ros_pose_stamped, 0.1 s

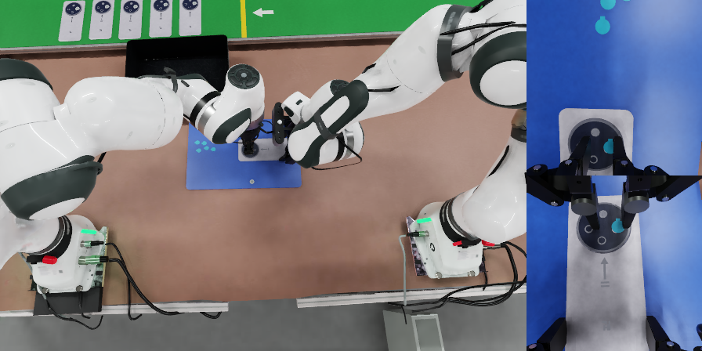R 258 -84 9, 1 35 -94, 100 -2 1, 73. L 266 19 28, -2 1 -100, 100 1 -2, 24. Camera -158 -8 1029, 31 -1 -95, -4 -100 0
right_pose: {position: {x: 0.2580, y: -0.0838, z: 0.0089}, orientation: {x: -0.700, y: -0.691, z: -0.130, w: 0.124}}
right_gripper: {position: 0.0735}
left_pose: {position: {x: 0.2663, y: 0.0195, z: 0.0282}, orientation: {x: -0.703, y: -0.711, z: 0.004, w: 0.010}}
left_gripper: {position: 0.0237}

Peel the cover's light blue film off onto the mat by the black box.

right_pose: {position: {x: 0.2560, y: -0.0871, z: 0.0077}, orientation: {x: -0.700, y: -0.692, z: -0.127, w: 0.123}}
right_gripper: {position: 0.0602}
left_pose: {position: {x: 0.2732, y: 0.0154, z: 0.0179}, orientation: {x: -0.707, y: -0.707, z: -0.003, w: 0.001}}
left_gripper: {position: 0.0233}
